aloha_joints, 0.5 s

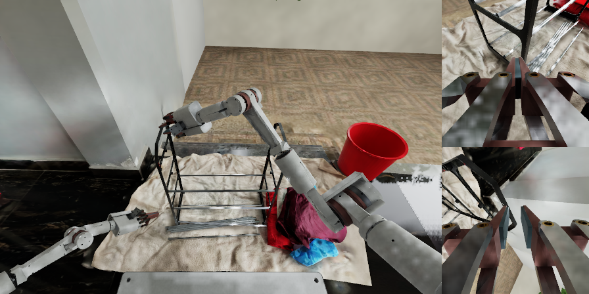R joints 154 -102 -124 -67 43 70 -102, 655 191 595, 43 70 -57, 30 49 82, 16. L joints -81 -56 124 -97 -48 23 31, 554 294 184, 54 -56 -63, -72 -69 0, 0. Torso joints 106. Base. Camera 113 1 1051, 71 0 -71, 0 -100 0
[-1.416, -0.980, 2.162, -1.695, -0.841, 0.394, 0.546, 0.00, 2.685, -1.778, -2.160, -1.165, 0.749, 1.228, -1.787, 0.21, 0.106, 0.000, 0.000, 0.000]

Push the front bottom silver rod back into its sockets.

[-1.416, -0.980, 2.162, -1.695, -0.841, 0.394, 0.546, 0.00, 2.604, -1.701, -2.244, -1.248, 0.714, 1.292, -1.619, 0.22, 0.106, 0.000, 0.000, 0.000]
